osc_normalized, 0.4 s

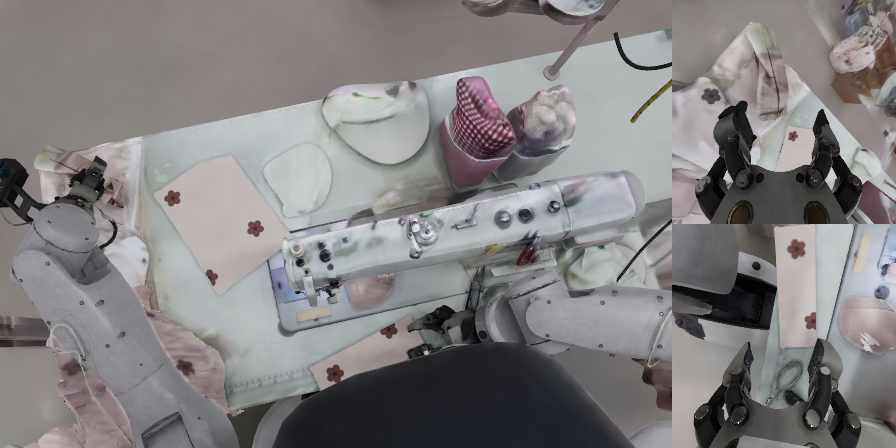R 162 -119 51, -9 58 -81, 98 18 1, 80. L 548 378 110, 62 10 -77, 59 -70 39, 84. Camera 211 25 1006, 20 -4 -98, -22 -98 0

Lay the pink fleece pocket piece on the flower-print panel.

[-0.001, -0.001, 0.000, 0.000, 0.000, 0.000, -0.33, 0.077, 0.087, 0.253, 0.313, -0.067, -0.267, -0.41]
